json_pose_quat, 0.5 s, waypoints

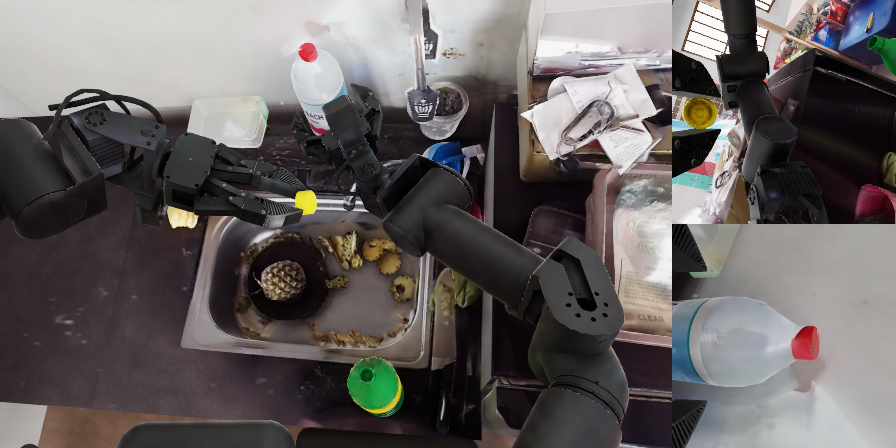R 694 22 300, 85 45 -27, 47 -88 0, 103. L 405 -6 498, -15 -90 -40, 97 -5 -25, 28. Camera 146 -199 1115, 34 20 -92, 7 -98 -19
{"right": {"position": [0.694, 0.022, 0.300], "rotation": [0.145, -0.773, -0.194, -0.587], "gripper": 0.103}, "left": {"position": [0.405, -0.006, 0.498], "rotation": [0.293, 0.556, 0.625, -0.463], "gripper": 0.028}}

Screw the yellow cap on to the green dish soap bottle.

{"right": {"position": [0.691, 0.024, 0.397], "rotation": [0.080, -0.634, -0.344, -0.689]}, "left": {"position": [0.405, -0.007, 0.499], "rotation": [0.295, 0.556, 0.624, -0.462], "gripper": 0.009}}
